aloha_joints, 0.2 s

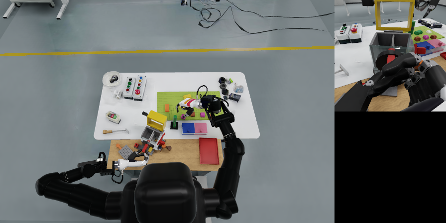R joints 69 -21 38 43 -113 43 36, 495 -110 204, -50 57 -65, 75 66 1, 39, tips -71 107 181, -80 174 201, -69 120 145, -87 120 134, -108 124 126. L joints -50 67 8 -118 -125 18 34, 273 111 180, 85 -32 -42, -36 -93 0, 15, tips -1 145 169, 5 186 182, 17 143 132, 32 153 122, 53 161 116. Camera 17 -17 1193, 45 -1 -89, -1 -100 0
[-0.878, 1.175, 0.141, -2.066, -2.187, 0.307, 0.590, 0.16, -0.001, 0.145, 0.169, 0.005, 0.186, 0.182, 0.017, 0.143, 0.132, 0.032, 0.153, 0.122, 0.053, 0.161, 0.116, 1.211, -0.363, 0.668, 0.755, -1.972, 0.749, 0.629, 0.42, -0.071, 0.107, 0.181, -0.080, 0.174, 0.201, -0.069, 0.120, 0.145, -0.087, 0.120, 0.134, -0.108, 0.124, 0.126]

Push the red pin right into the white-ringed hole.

[-0.878, 1.175, 0.141, -2.066, -2.187, 0.307, 0.590, 0.07, -0.001, 0.145, 0.169, 0.005, 0.186, 0.182, 0.017, 0.143, 0.132, 0.032, 0.153, 0.122, 0.053, 0.161, 0.116, 1.211, -0.363, 0.668, 0.755, -1.972, 0.749, 0.629, 0.40, -0.071, 0.107, 0.181, -0.080, 0.175, 0.201, -0.069, 0.120, 0.145, -0.087, 0.120, 0.134, -0.108, 0.124, 0.126]
